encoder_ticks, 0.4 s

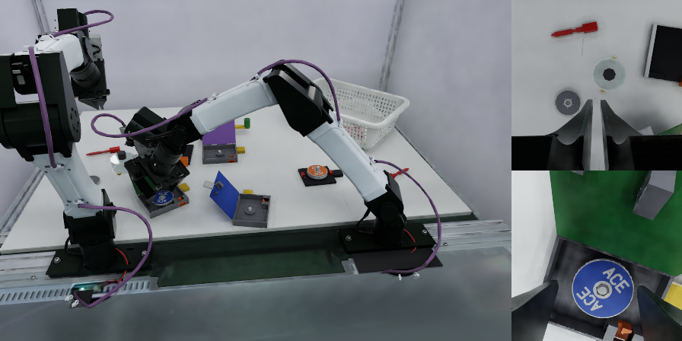R joints 73 134 106 -28 17 22, 198 211 28, 42 43 -80, 71 -70 0, 75. L joints 7 67 63 -34 1 0, 337 347 218, 76 8 -64, 10 -99 0, 12. Camera -575 52 607, 82 -9 -56, -11 -99 0
2880,3568,3251,1730,2240,2299,75,2125,2816,2767,1660,2055,2052,12

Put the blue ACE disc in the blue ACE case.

2878,3573,3254,1723,2240,2304,76,2125,2816,2767,1660,2055,2052,12
